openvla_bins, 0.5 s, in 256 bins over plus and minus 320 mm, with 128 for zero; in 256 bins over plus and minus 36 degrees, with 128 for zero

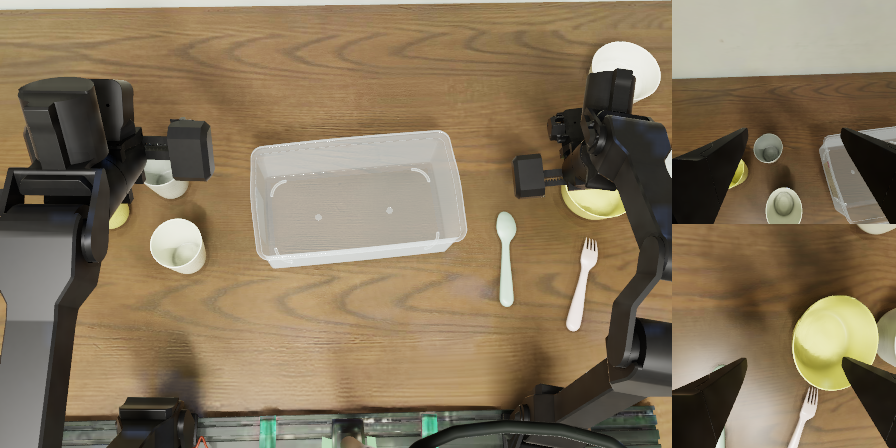R 364 -67 874, 19 10 98, 98 -8 -18, 86. L -224 -115 653, 1 -54 84, 100 3 0, 86. Camera 888, 1 -32 -95

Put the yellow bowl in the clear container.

129 128 132 127 128 127 255 128 128 128 128 128 128 255
